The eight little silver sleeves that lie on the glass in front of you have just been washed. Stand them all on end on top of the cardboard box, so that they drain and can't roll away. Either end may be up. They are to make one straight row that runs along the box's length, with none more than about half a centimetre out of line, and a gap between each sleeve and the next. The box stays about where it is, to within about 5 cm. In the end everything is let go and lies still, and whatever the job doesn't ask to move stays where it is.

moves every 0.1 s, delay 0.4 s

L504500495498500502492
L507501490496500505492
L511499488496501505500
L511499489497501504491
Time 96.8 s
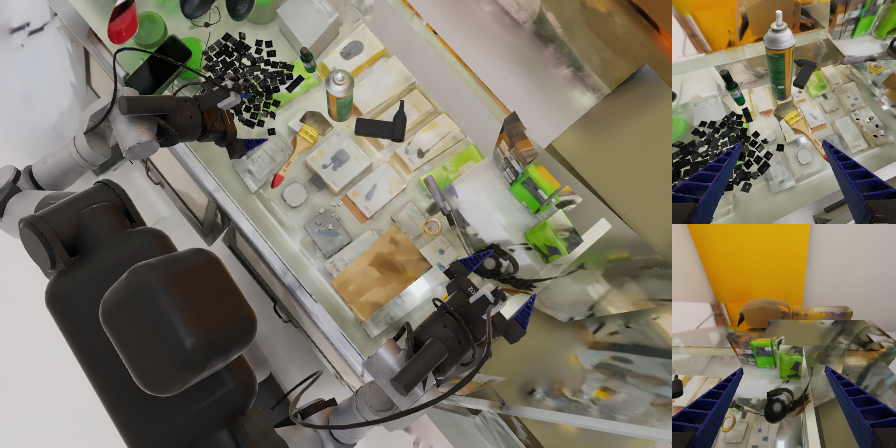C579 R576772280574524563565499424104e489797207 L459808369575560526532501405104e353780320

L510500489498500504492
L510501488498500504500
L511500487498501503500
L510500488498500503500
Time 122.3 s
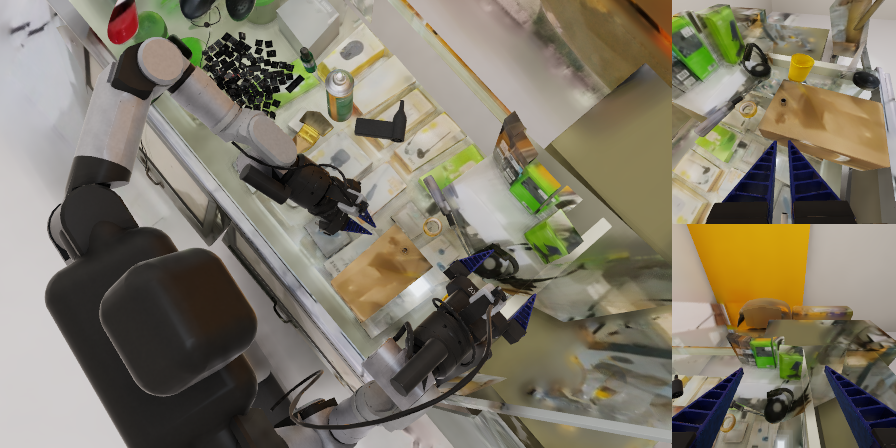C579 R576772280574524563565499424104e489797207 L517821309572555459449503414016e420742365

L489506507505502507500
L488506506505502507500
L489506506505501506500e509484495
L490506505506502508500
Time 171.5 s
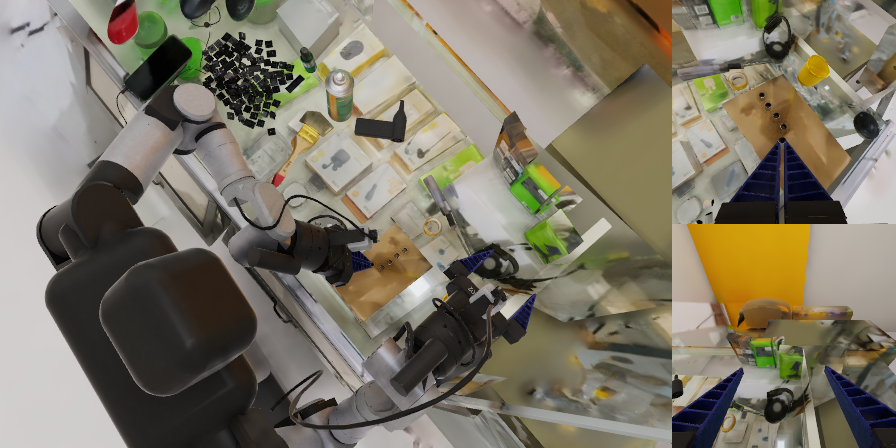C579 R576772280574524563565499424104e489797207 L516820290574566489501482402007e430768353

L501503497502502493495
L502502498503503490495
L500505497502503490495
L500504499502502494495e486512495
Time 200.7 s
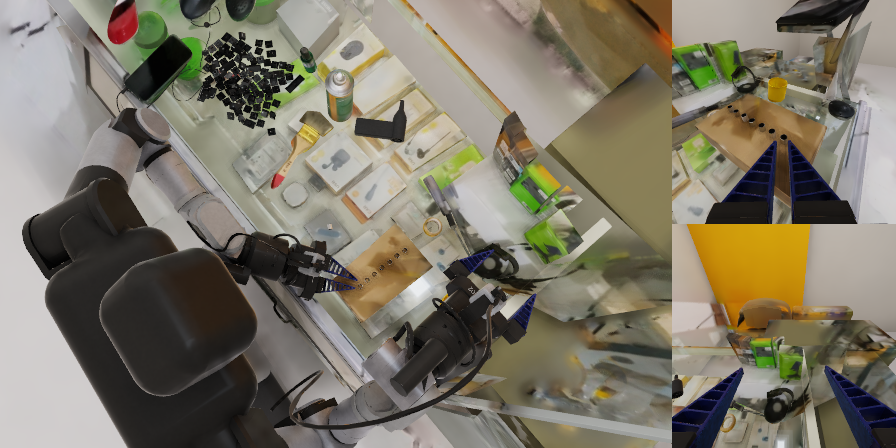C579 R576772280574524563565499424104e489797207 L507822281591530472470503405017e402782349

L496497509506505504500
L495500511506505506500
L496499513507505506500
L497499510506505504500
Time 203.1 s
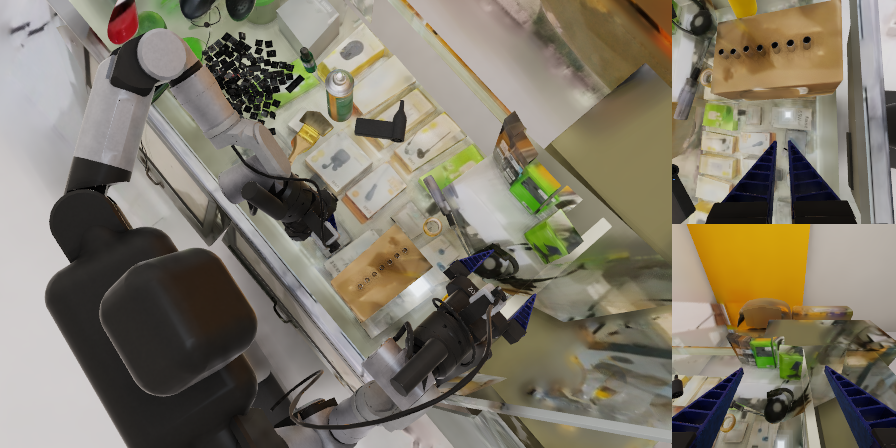C579 R576772280574524563565499424104e489797207 L496828309547584474425522438017e426729363

L500504504507505506500
L501502504505503503500
L500503503505504504500e506510498
L499505503507505507500e509512496
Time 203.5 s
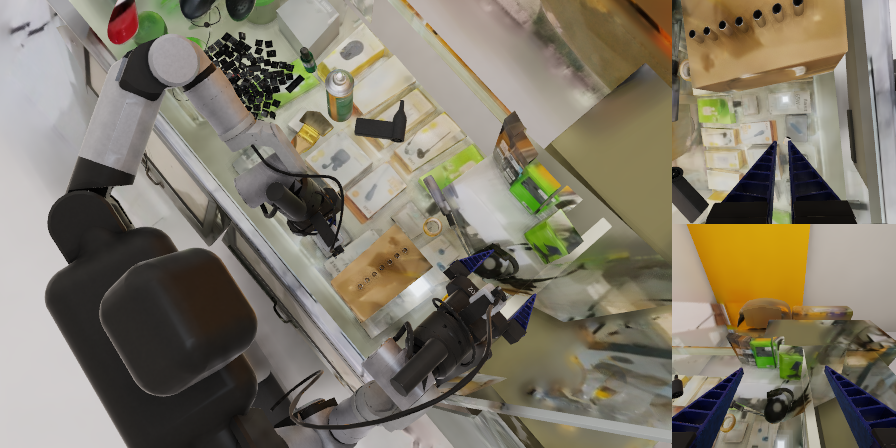C579 R576772280574524563565499424104e489797207 L495831312535591481417521448017e432728361

L500504500506505506500
L501502501504504504500
L501502502505504505500
L500504503507505506500
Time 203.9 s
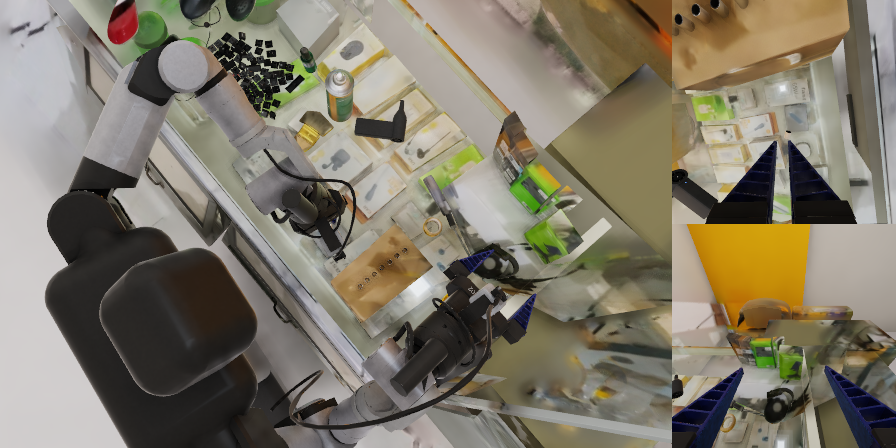C579 R576772280574524563565499424104e489797207 L495833314527595488412519456017e436728358

L501504502508506506500e516509489
L500502502505504504500e508510494
L500503499505504505500
L499504501509506508500
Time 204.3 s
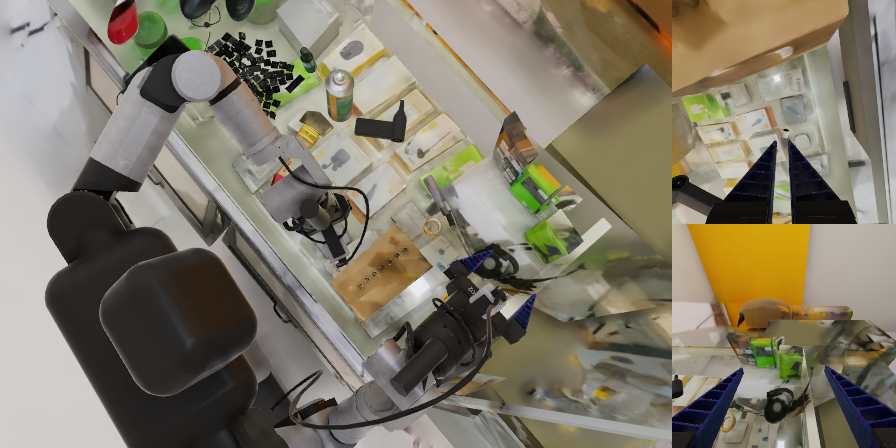C579 R576772280574524563565499424104e489797207 L495834314519598494408515463017e442730355

L501503501508506507500
L502503503508506507500
L500503502509507509500e518510481
L501503501508506507500e514512484
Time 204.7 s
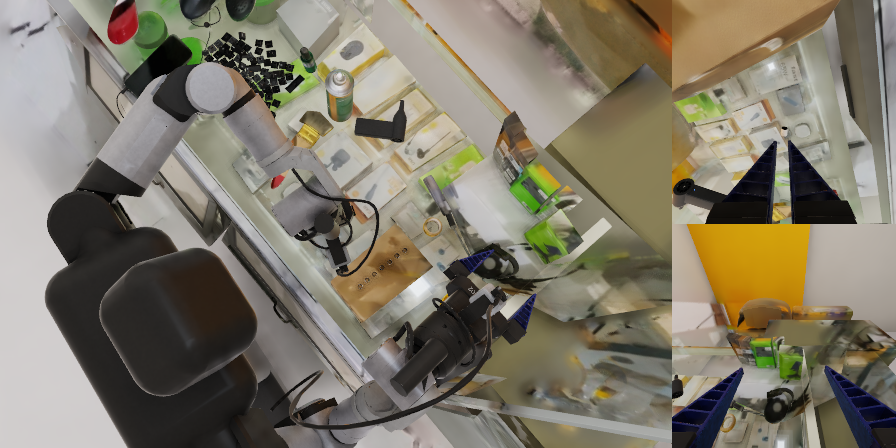C579 R576772280574524563565499424104e489797207 L494835315512599501405512470017e446732351

L501504499505504505500
L500502500503502503500
hold
hold
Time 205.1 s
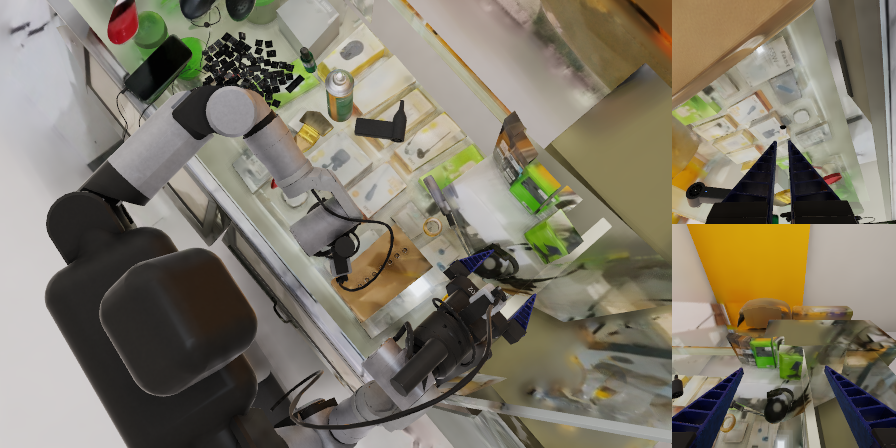C579 R576772280574524563565499424104e489797207 L494837316500599515402503482017e455735342

hold
hold
L500502499500499500500
L500504499500498500500
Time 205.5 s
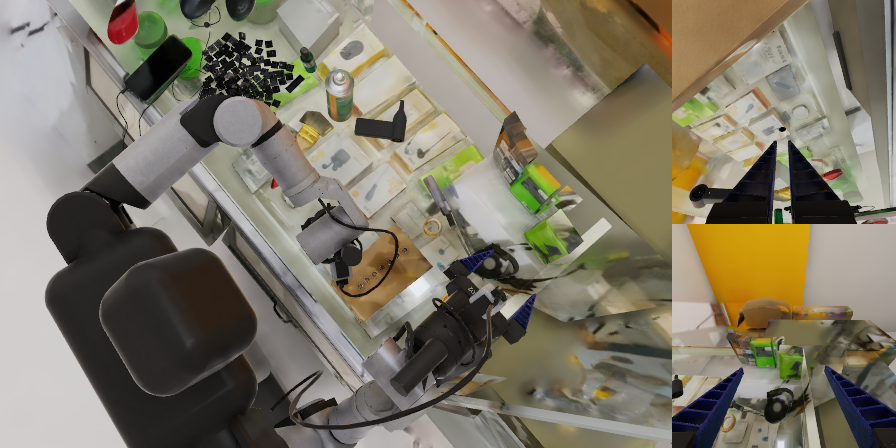C579 R576772280574524563565499424104e489797207 L494838316497598519401500484017e457737339

L500505498500497500500
L500505498500497500500
L500505499
L499505500
L499505500e498508503
L499505499e497509502
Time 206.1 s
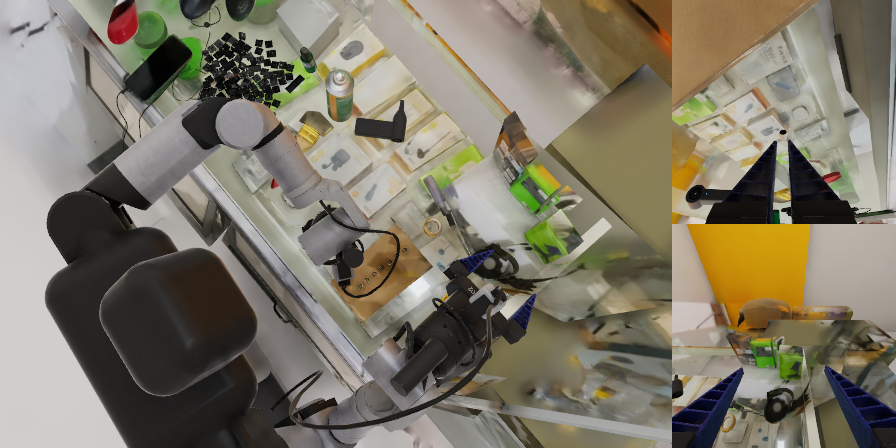C579 R576772280574524563565499424104e489797207 L495839315496598519402500481017e458737339

L499505498
L500504499
L501504500
L500503500499500500484
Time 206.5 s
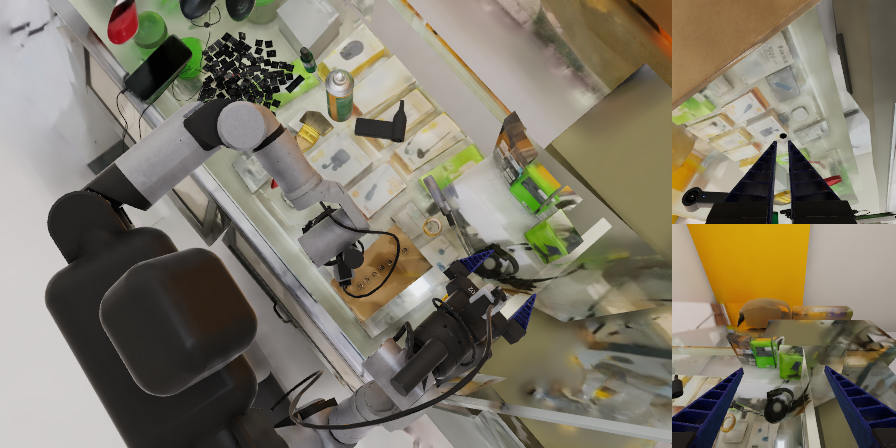C579 R576772280574524563565499424104e489797207 L494841315496598520402500481017e458739338

L499502499499500500484
L499501499500500500495
L499501499500500500495
L499501499500500500495
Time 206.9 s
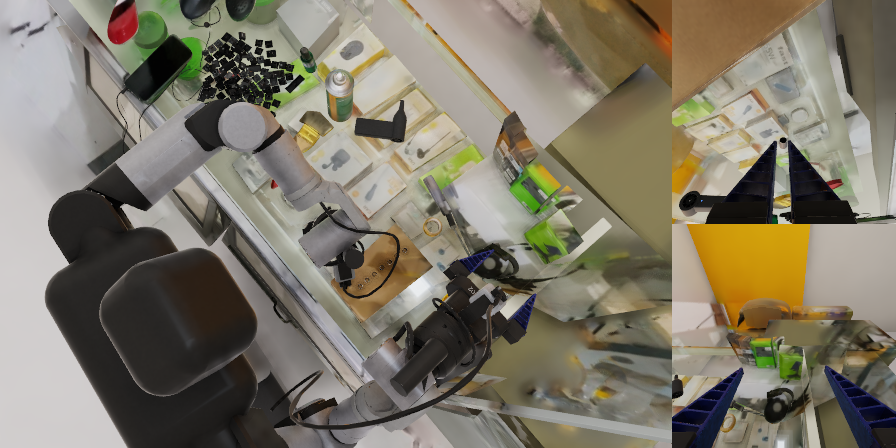C579 R576772280574524563565499424104e489797207 L495842315496598519402500480012e458741338

hold
hold
hold
hold
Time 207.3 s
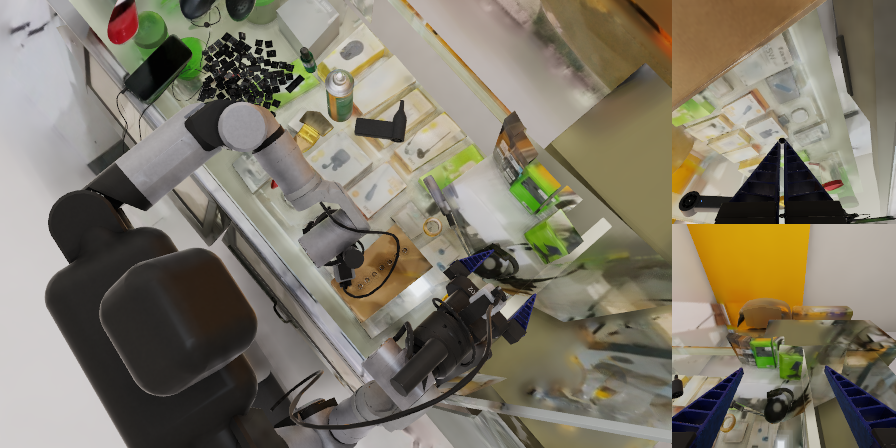C579 R576772280574524563565499424104e489797207 L495842315497598519402500480007e457741339

L500494499498499498495
L500488499496498497495
L503480495493495493495
L504475490490493490495
L505476486489493490495
L506478483488493489495
L505481480488492489495
L504483479488492489495
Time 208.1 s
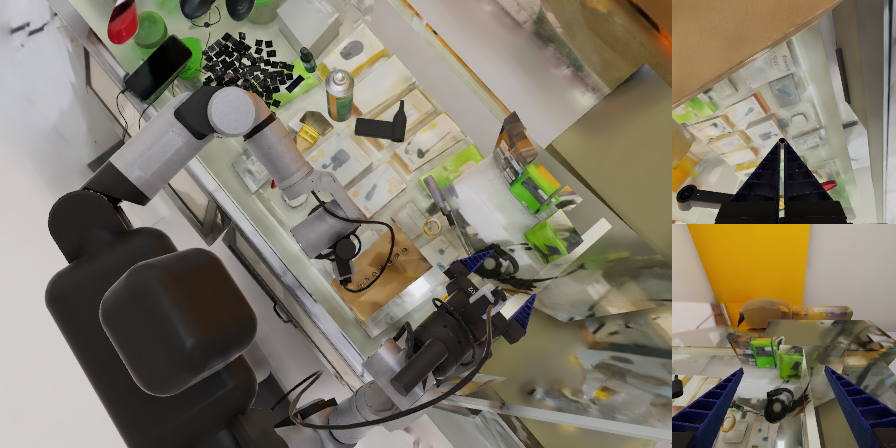C579 R576772280574524563565499424104e489797207 L494838314501599513403504475007e454738343

L504487482490494491495e483506513
L503490486493496493495e487508509
L503492487493496494495
L503493489494496495495
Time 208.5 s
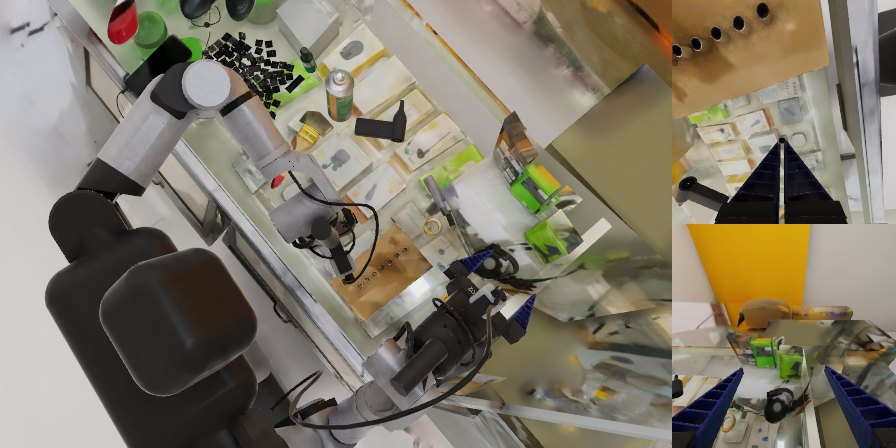C579 R576772280574524563565499424104e489797207 L496829307515599496408513462007e446734352

L504494490495496495495
L504493487494496494495
L504493487493496493495
L503494489494496494495
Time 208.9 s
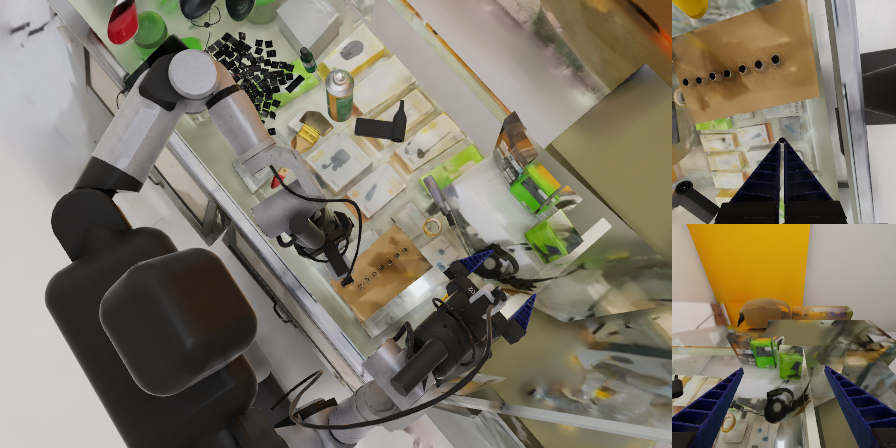C579 R576772280574524563565499424104e489797207 L497825300527595485413517454007e440736356

L503495489494496495495
L504495487494496494495
L504496487494496494495
L503496488494497495495
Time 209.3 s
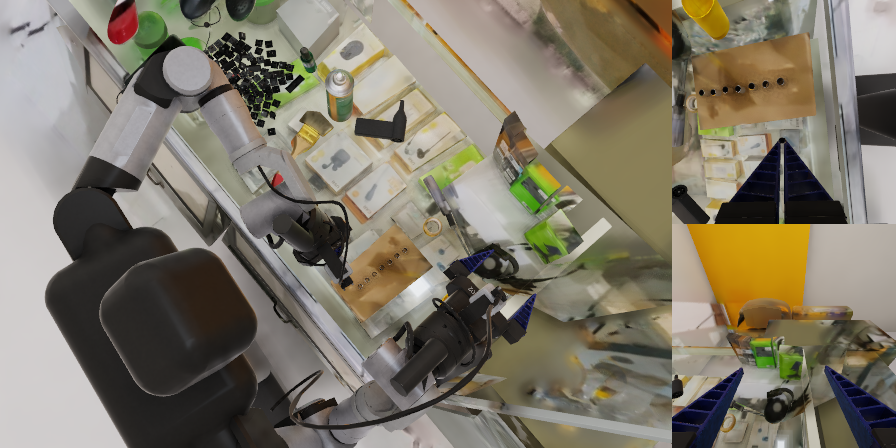C579 R576772280574524563565499424104e489797207 L499823295537590478419520445007e437739358

L504497489493495494495
L505497488492494493495
L504498487492495494495
L504499489492494493495
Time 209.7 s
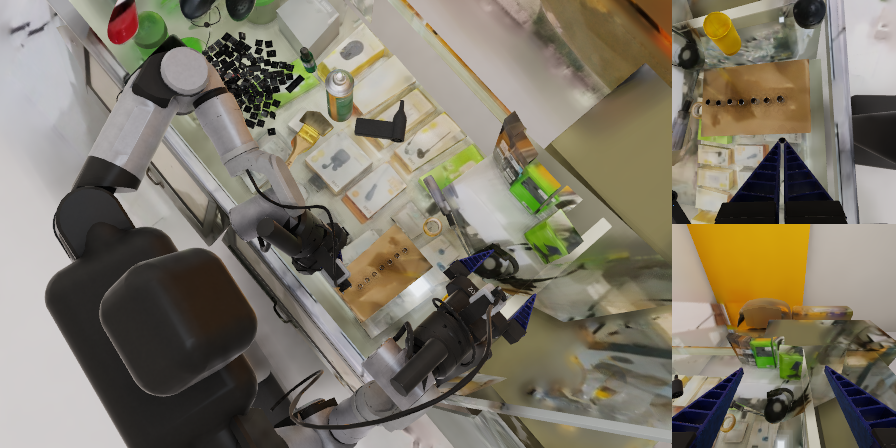C579 R576772280574524563565499424104e489797207 L500821289545585472423521439007e434743359

L504500489492494492495e483529499
L502501490492495493495
L503500491491495493495
L503501493491494493495
